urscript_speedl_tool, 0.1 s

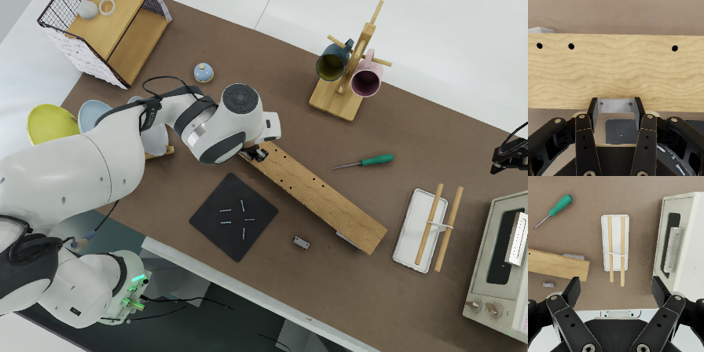R 490 598 148, 2 100 -7, 91 -5 -41, 88. L -49 902 305, -1 100 2, 79 2 -61, 45. Camera 979, 0 97 25, 100 0 0

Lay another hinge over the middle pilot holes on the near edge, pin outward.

speedl(in_tool([0.000, 0.000, 0.000, 0.00, 0.00, 0.00]), a=5) # right
rq_move(0) # right
speedl(in_tool([0.000, 0.000, 0.000, 0.00, 0.00, 0.00]), a=5) # left
rq_move(242) # left
